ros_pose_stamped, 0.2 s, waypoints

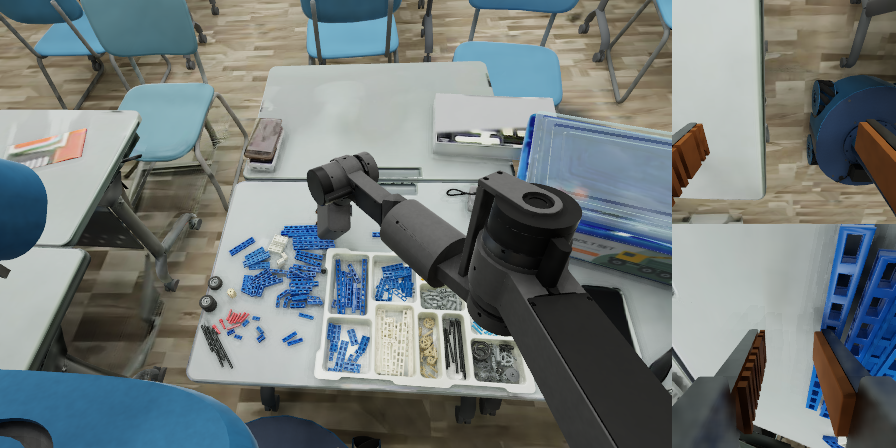R 563 -90 28, 27 37 -89, -95 -7 -32, 21. L 305 434 224, -2 -3 -100, 7 -100 2, 68. Camera 79 -212 749, 54 10 -84, 7 -100 -7
right_pose: {position: {x: 0.5633, y: -0.0900, z: 0.0279}, orientation: {x: -0.730, y: 0.641, z: 0.020, w: 0.236}}
right_gripper: {position: 0.0215}
left_pose: {position: {x: 0.3053, y: 0.4341, z: 0.2245}, orientation: {x: 0.999, y: 0.032, z: -0.010, w: 0.013}}
left_gripper: {position: 0.0680}

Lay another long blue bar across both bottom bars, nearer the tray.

right_pose: {position: {x: 0.5656, y: -0.1165, z: 0.0270}, orientation: {x: -0.727, y: 0.647, z: 0.028, w: 0.227}}
right_gripper: {position: 0.0217}
left_pose: {position: {x: 0.3053, y: 0.4339, z: 0.2245}, orientation: {x: 0.999, y: 0.033, z: -0.011, w: 0.013}}
